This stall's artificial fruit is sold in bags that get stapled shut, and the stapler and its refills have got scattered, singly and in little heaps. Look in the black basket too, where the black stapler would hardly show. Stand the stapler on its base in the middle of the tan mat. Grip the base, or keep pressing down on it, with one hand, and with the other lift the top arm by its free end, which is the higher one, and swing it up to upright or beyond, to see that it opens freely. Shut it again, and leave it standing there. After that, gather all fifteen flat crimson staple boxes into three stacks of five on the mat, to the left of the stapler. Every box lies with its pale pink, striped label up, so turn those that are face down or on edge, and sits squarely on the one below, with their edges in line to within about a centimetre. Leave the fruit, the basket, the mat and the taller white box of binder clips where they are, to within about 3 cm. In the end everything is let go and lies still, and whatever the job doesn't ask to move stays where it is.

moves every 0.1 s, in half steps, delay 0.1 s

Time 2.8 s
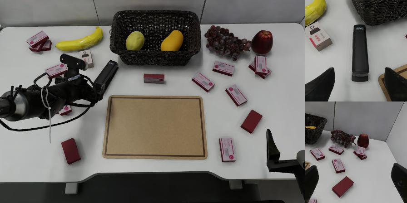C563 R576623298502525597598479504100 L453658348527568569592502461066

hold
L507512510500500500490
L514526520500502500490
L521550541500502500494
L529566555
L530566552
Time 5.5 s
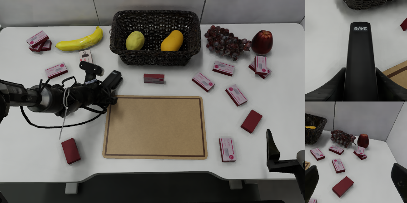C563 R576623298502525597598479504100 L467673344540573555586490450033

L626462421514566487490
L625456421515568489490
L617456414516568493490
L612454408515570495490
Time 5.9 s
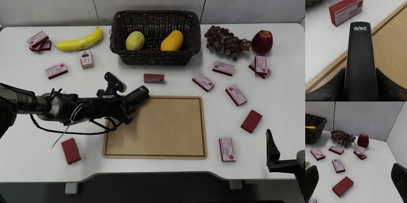C563 R576623298502525597598479504100 L487670331562569539560491421033

L597456419520560504490
L583458431520550511490
L554478464517530508490
L524500491511512504490
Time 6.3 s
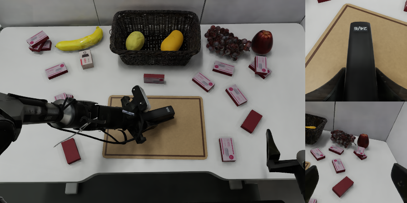C563 R576623298502525597598479504100 L502666317569569523532500405033

L505504506507502501490
L500504511
L501498508
L501496506
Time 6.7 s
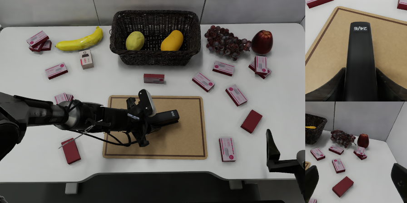C563 R576623298502525597598479504100 L502667317569569523530503405033

L501496506
L501496506
L501496506
L500496504
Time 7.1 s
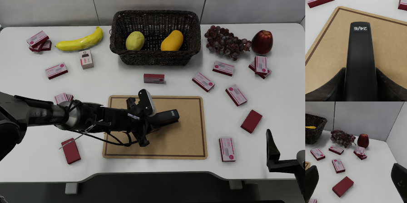C563 R576623298502525597598479504100 L502667318569568524531502405033

L500496504
L501496502
L501496502
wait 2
L502514505
L504530509
L503542507
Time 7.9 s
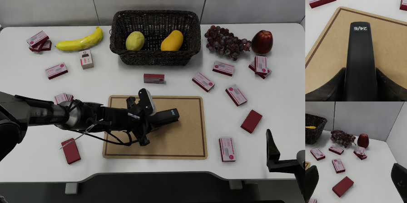C563 R576623298502525597598479504100 L502668319568569525531503405033

L504546505
R482502504493490499500 L503530503
R465502509487478495500 L503514503
R435508516472460486500
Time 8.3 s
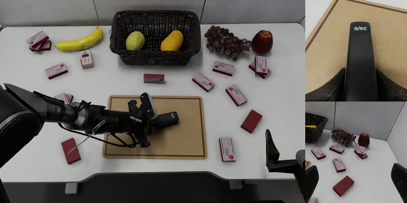C563 R574624298498529596597479509100 L502674319568569525531504405033

R415510521462448480500
R403512522455440474460 L500500500500498496519
R399518524454438471460 L500502500498498496519
R399522524455436468465 L499502498499498498513
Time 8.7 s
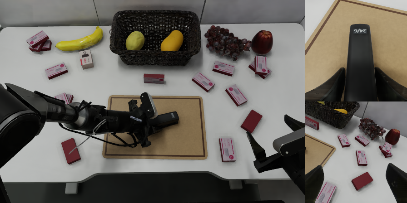C563 R559627302474553581586474545066 L504673320570567526531504405050

R398524522457436469484 L494508496
R394528522459432473495 L484498494
R389532522458430475500 L474486492
R387540523461428478500 L469446485506502495500
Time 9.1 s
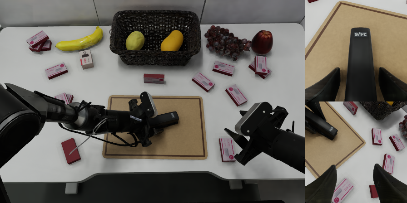C563 R542633306461576552559477578051 L502672319570567526532503405051

R384544520463426482500 L467410484514504487500
R382550521466426489500 L455392474524506476500
R379552520470426496500 L447388465530508469500
R376554521475428503500 L440464470516506473500
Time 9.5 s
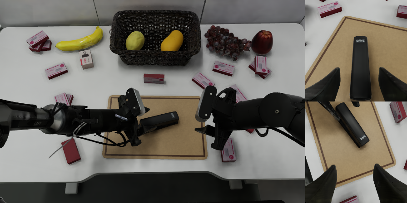C563 R523642310454587517521492597051 L495657317577556531531509405051

R373556520478428510500 L441538481500502480500
R375552519485432516500 L451568489491498489500
R379548520489436520500 L462566489489498496500
R404532515496450520500 L481536491495498498500
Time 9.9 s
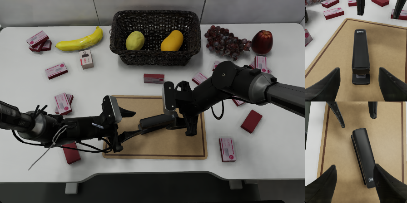C563 R503653315448585490484502599051 L487663315582549530532505405051

R424520511498462519500 L492518493
R455506503499478512500 L497508493
R477498497499488507500 L497506493
R490494493498494505500 L497506493
